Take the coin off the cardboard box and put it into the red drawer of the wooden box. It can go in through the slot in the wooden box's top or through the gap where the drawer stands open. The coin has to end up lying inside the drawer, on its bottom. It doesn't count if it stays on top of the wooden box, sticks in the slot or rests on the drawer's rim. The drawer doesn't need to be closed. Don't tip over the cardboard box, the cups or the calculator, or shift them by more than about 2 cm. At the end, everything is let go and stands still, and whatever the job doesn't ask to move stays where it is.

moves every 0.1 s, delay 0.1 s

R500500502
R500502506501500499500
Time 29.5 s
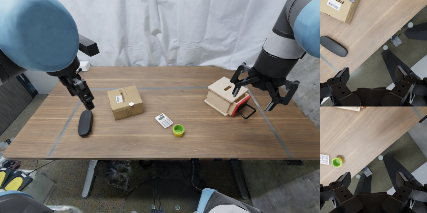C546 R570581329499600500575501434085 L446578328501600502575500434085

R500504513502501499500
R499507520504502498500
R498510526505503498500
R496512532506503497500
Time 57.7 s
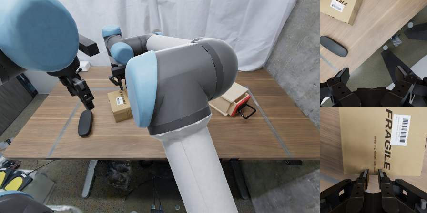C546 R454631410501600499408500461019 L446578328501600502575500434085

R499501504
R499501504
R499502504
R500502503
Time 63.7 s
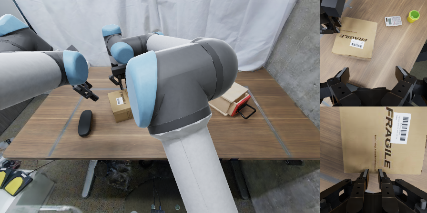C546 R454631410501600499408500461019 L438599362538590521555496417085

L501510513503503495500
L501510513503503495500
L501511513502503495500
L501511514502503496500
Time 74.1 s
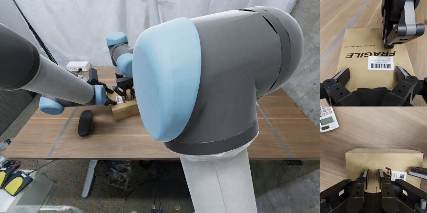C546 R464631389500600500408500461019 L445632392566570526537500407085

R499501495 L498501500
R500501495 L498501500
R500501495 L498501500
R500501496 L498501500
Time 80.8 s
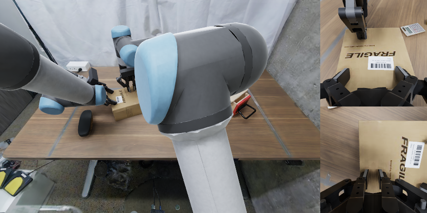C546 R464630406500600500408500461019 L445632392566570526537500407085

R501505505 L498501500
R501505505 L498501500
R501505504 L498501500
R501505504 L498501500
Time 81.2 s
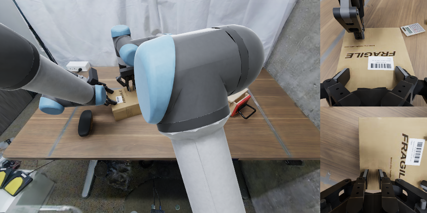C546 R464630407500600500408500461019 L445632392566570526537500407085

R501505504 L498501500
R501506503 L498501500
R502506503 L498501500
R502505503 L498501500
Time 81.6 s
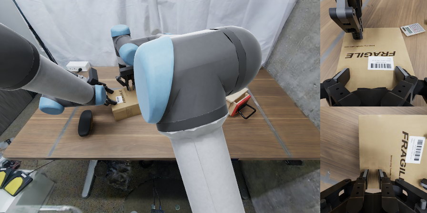C546 R463630408500600500408500461019 L445632392566570526537500407085

R501505504 L498501500
R501505504 L498501500
R501506504 L498501500
R501506503 L498501500
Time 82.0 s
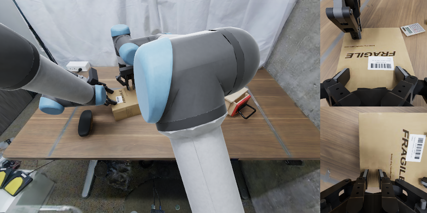C546 R463630408500600500408500461019 L445632392566570526537500407085

R501506503 L498501500
R501505503 L498501500
R501505502 L498501500
R502505501 L498501500
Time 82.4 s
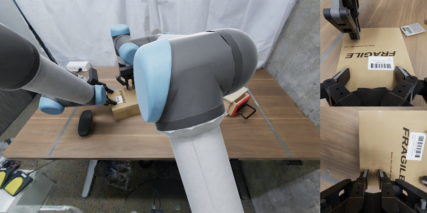C546 R463630409500600500408500461019 L445632392566570526537500407085

R502505501 L498501500
R502505501 L498501500
R501504501 L498501500
R501502500 L498501500
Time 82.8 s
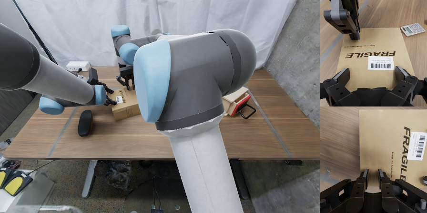C546 R463631409500600500408500461019 L445632392566570526537500407085

L498501500
L498501500
L498501500
L498501500
L498501500
L498501500
R500501502 L498501500
R499501504 L498501500
R499501504 L498501500
R499501503 L498501500
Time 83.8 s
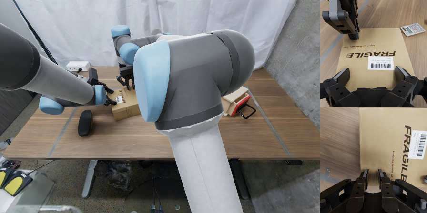C546 R463631410500600500408500461019 L445632392566570526537500407085

R499498502 L498501500
R499495502 L498501500
R494495501 L498501500
R488496500 L498501500
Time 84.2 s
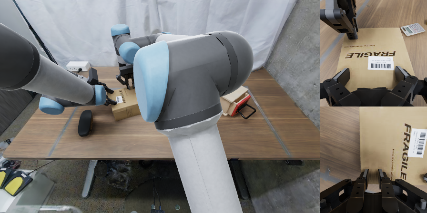C546 R463630411501600499408500461019 L445632392566570526537500407085

R486497500 L498501500
R485497500 L498501500
R485498500 L498501500
R483498500 L498501500
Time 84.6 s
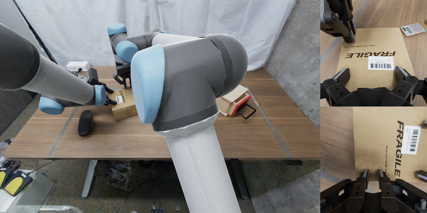C546 R459630411501600499408500461019 L445632392566570526537500407085

R485499500 L498501500
R486499501 L498501500
R487499500 L498501500
R489498500 L498501500
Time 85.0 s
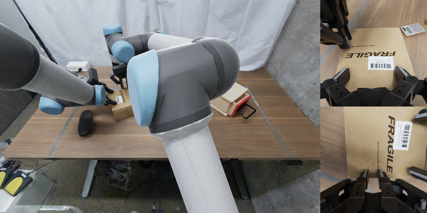C546 R454630411501600499408500461019 L445632392566570526537500407085

R490498499 L498501500
R491499499 L498501500
R490499498 L498501500
R491499499 L498501500
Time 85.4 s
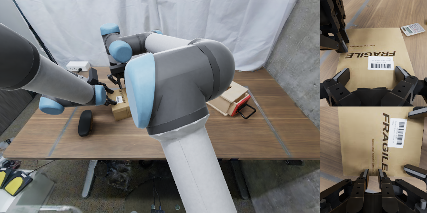C546 R452630411501600499408500461019 L445632392566570526537500407085

R491499499 L498501500
R492499499 L498501500
R492499498 L498501500
R493498499 L498501500
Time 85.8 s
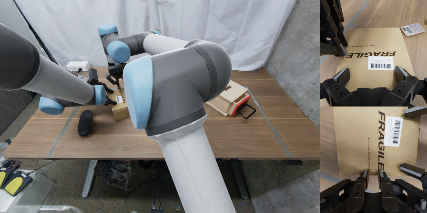C546 R450630411501600499408500461019 L445632392566570526537500407085

R493499499 L498501500
R493499499 L498501500
R493499498 L498501500
R494498499 L498501500
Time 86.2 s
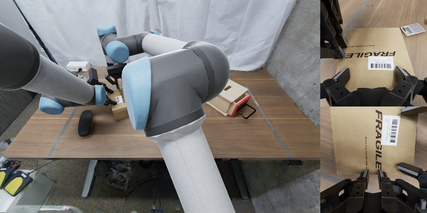C546 R449630411501600499408500461019 L445632392566570526537500407085

R495499499 L498501500
R495499499 L498501500
R495500498 L498501500
R494500498 L498501500
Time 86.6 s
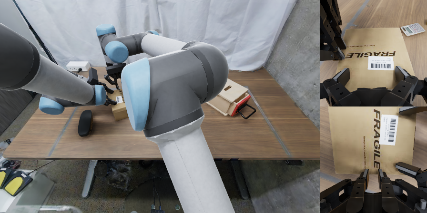C546 R448630411501600499408500461019 L445632392566570526537500407085

R494500498 L498501500
R494500498 L498501500
R496501498 L498501500
R496501499 L498501500
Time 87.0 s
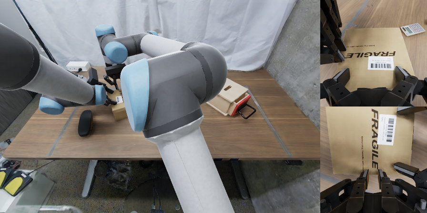C546 R447631410501600499408500461019 L445632392566570526537500407085

R498501499 L498501500
R498500500 L498501500
L498501500
L498501500
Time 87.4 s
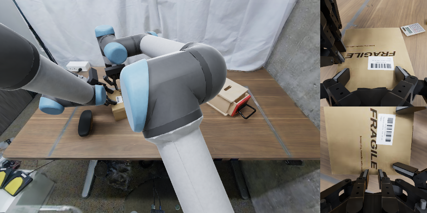C546 R447631410501600499408500461019 L445632392566570526537500407085

L498501500
L498501500
L498501500
L498501500
L498501500
L498501500
L498501500
L498501500
L498501500
L498501500
R501500496 L498501500
R502500493 L498501500
R503500490 L498501500
R503500490 L498501500
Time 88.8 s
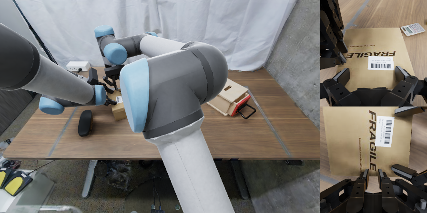C546 R447631409500600500408500461019 L445632392566570526537500407085

R504500490 L498501500
R504500490 L498501500
R504500490 L498501500
R504500489 L498501500
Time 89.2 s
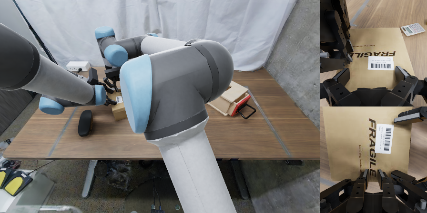C546 R448631406500600500408500461019 L445632392566570526537500407085

R504500489 L498501500
R504500489 L498501500
R504500490 L498501500
R504500489 L498501500
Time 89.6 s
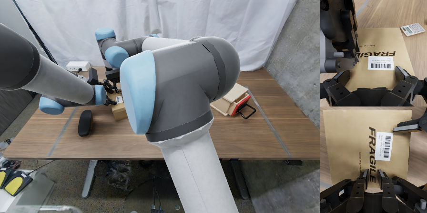C546 R449631403500600500408500461019 L445632392566570526537500407085

R504500489 L498501500
R504499489 L498501500
R504499489 L498501500
R504499489 L498501500
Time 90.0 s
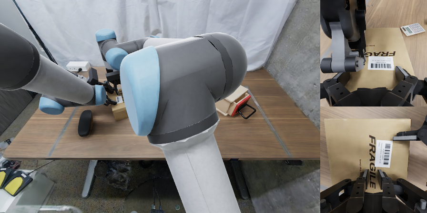C546 R450631400500600500408500461019 L445632392566570526537500407085

R503499489 L498501500
R503499490 L498501500
R503499490 L498501500
R504499490 L498501500
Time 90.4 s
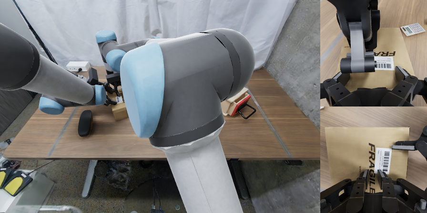C546 R452631396500600500408500461019 L445632392566570526537500407085

R504499489 L498501500
R504499489 L498501500
R504499490 L498501500
R504499490 L498501500
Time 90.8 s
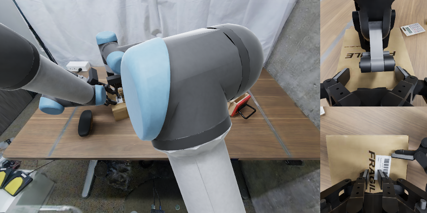C546 R453631393500600500408500461019 L445632392566570526537500407085

R504499490 L498501500
R503499490 L498501500
R502499493 L498501500
R502499493 L498501500
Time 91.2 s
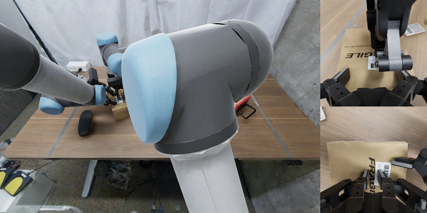C546 R454631390500600500408500461019 L445632392566570526537500407085

R503499493 L498501500
R503499492 L498501500
R502499493 L498501500
R502499494 L498501500
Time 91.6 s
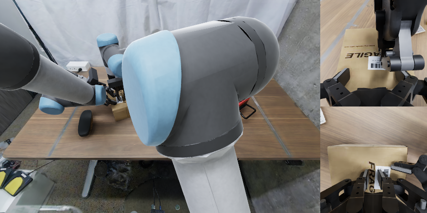C546 R455631388500600500408500461019 L445632392566570526537500407085

R502499494 L498501500
R502499494 L498501500
R502499494 L498501500
R502499495 L498501500
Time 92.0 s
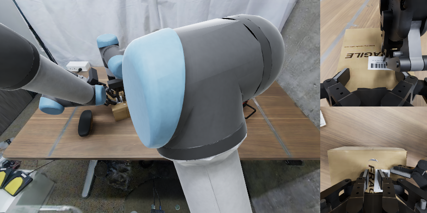C546 R455631387500600500408500461019 L445632392566570526537500407085

R502499495 L498501500
R502499496 L498501500
R502499496 L498501500
R502499496 L498501500
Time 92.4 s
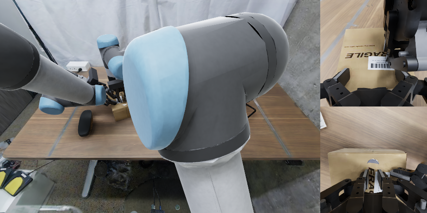C546 R456631386500600500408500461019 L445632392566570526537500407085

R501499496 L498501500
R501499496 L498501500
R501499496 L498501500
R502499496 L498501500
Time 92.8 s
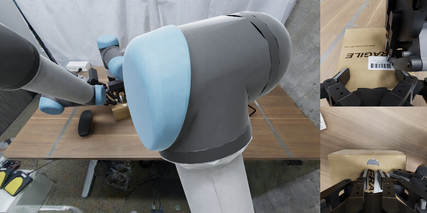C546 R456631385500600500408500461019 L445632392566570526537500407085

R502499496 L498501500
R502499496 L498501500
R502499496 L498501500
R502499496 L498501500
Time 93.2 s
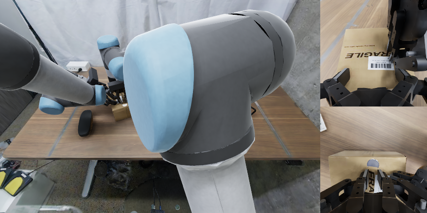C546 R456631384500600500408500461019 L445632392566570526537500407085

R501499497 L498501500
R501499498 L498501500
R501499498 L498501500
R501499498 L498501500
L498501500
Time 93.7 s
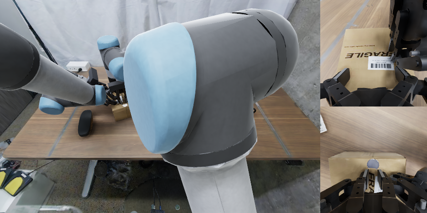C546 R457631384500600500408500461019 L445632392566570526537500407085

L498501500
L498501500
L498501500
L498501500
L498501500
L498501500
L498501500
L498501500
R500497500 L497496500
R500496500 L495490499
R500496500500500500510 L492486498
R500496500501500501510 L489485498
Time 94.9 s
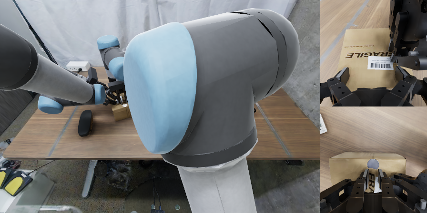C546 R457631383501600499408500461019 L444631391566571526537499407085

R500496500501500501510 L488484498
R500495500 L488483498
R500495501 L489482498
R500495501 L490483499
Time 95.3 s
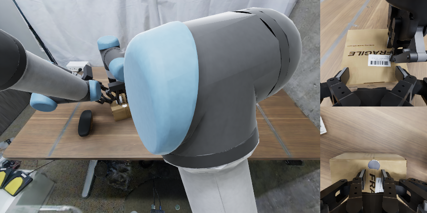C546 R457631383500600499408500461029 L441627390566571525537499407085

R501495500 L490483499
R501495499 L489483499
R501496498 L488482499
R501497498 L488482498
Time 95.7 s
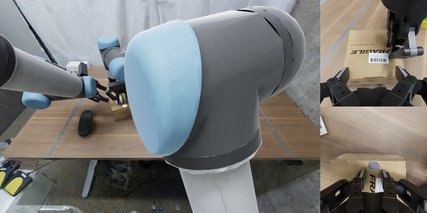C546 R457631382500600499408500461029 L437623388566571525537499407085

R502496498 L488482498
R502496498 L488483498
R501496498 L489483499
R501497498 L490484499
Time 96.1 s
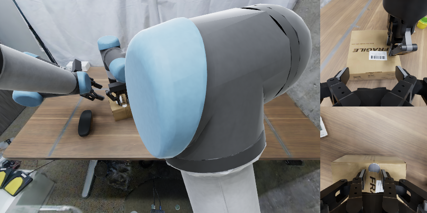C546 R458631381500600499408500461029 L434620387566571525537499407085

R501497498 L491485499
R502497499 L492486499
R501497499 L493487499
R501497499 L493487500
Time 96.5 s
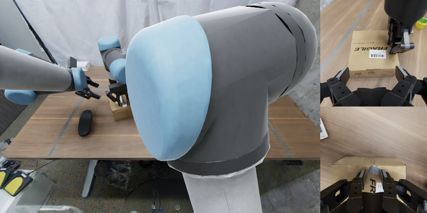C546 R458631380500600499408500461029 L431616386566571525537499407085

R501497499 L493488500
R501497499 L494489500
R501496500 L495489500
R501496500 L495490501
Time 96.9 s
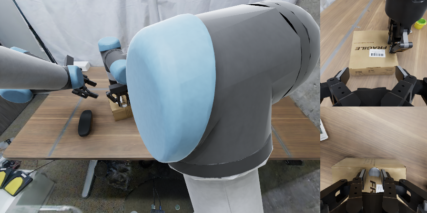C546 R459631379500600499408500461029 L429614385566571525537499407085

R501496500 L495490501
R501497500 L496491501
R500497501 L497491500
R500498501 L497491501
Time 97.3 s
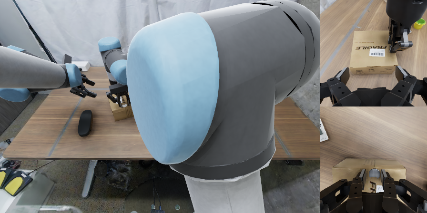C546 R459631378500600499408500461029 L428613385566571525537499407085

R500498501 L496491501
L496492501
L497492500
L497492500
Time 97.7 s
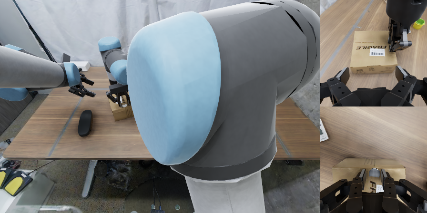C546 R459631379500600500408500461029 L427612384566571525537499407085

L497492501
R500500501 L497492501
L498492501
R500501501 L497492500
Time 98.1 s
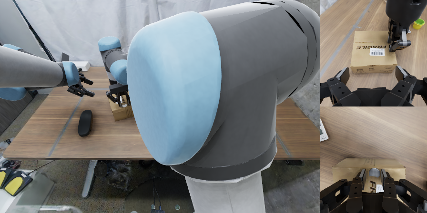C546 R459630379500600500408500461029 L426611384566571525537499407085

L497492501
L497492501
R500502500 L498492501
R500503500 L497492501
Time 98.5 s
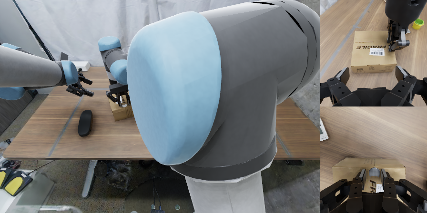C546 R459630379500600500408500461029 L425611384566571525537499407085

R500503500 L498492501
R500503500 L498493501
R501503499 L499494501
R501503499 L499495501
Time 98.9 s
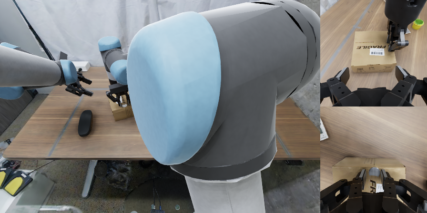C546 R459630379500600500408500461029 L425610383566571526537499407085

R501502499 L499495501
R500501500 L499496501
L499497501
hold
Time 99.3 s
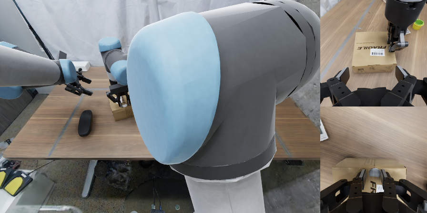C546 R459631379500600500408500461029 L425609384566571526537500407085

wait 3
R499500500
hold
R499500500500500500471
R499500499500500500471
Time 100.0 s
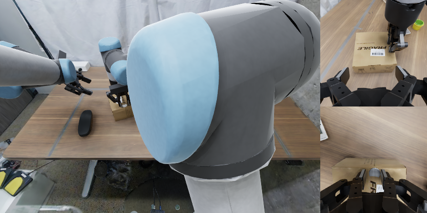C546 R459631379500600500408500461029 L425609384566571526537500407085

R499500499500500500472
R500500499500500500486
hold
hold
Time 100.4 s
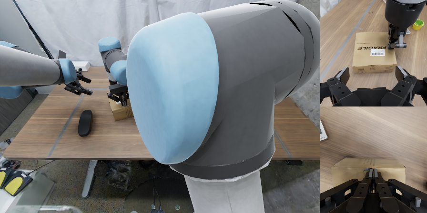C546 R459631379500600500408500461001 L425609384566571526537500407085

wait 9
R500497500
R500494500
R500493500500500500517
R499493501500500500517
R500495502500500500534
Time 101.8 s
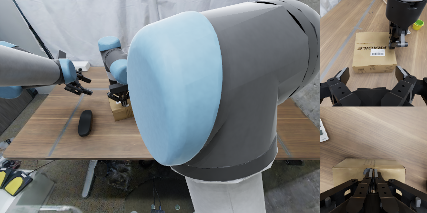C546 R459630378500600499408500461008 L425609384566571526537500407085

R501496503501500500522
R502497503501500500517
R502497503501500500505
R502497503
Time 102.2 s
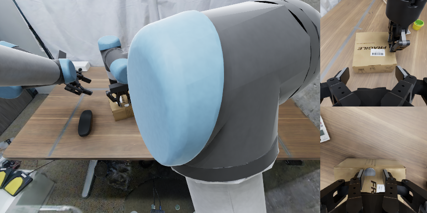C546 R459630378500600500408500461035 L425609384566571526537500407085

R502497503
R502497503
R503498502
R503498502
